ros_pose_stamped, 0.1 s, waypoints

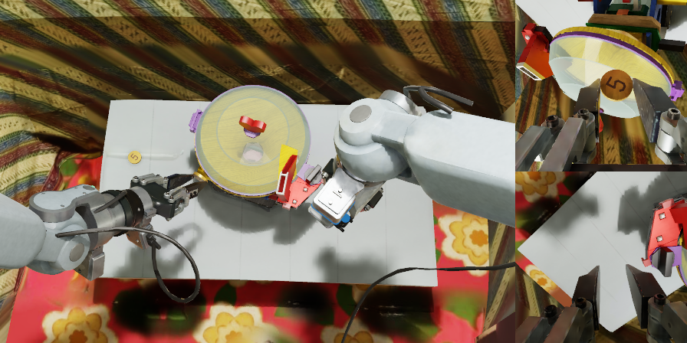R 366 -126 281, -1 0 -100, 57 82 0, 24. L 387 119 252, 48 -55 -68, 45 82 -35, 27. Camera 117 -5 1316, 27 2 -96, 7 -100 0
right_pose: {position: {x: 0.3662, y: -0.1258, z: 0.2813}, orientation: {x: -0.298, y: -0.954, z: 0.000, w: 0.003}}
right_gripper: {position: 0.0238}
left_pose: {position: {x: 0.3866, y: 0.1194, z: 0.2518}, orientation: {x: 0.161, y: 0.902, z: -0.251, w: 0.312}}
left_gripper: {position: 0.0275}

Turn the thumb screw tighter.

right_pose: {position: {x: 0.3657, y: -0.1257, z: 0.2810}, orientation: {x: -0.301, y: -0.954, z: 0.001, w: 0.002}}
right_gripper: {position: 0.0239}
left_pose: {position: {x: 0.3826, y: 0.0832, z: 0.2792}, orientation: {x: 0.392, y: 0.797, z: -0.242, w: 0.390}}
left_gripper: {position: 0.0208}
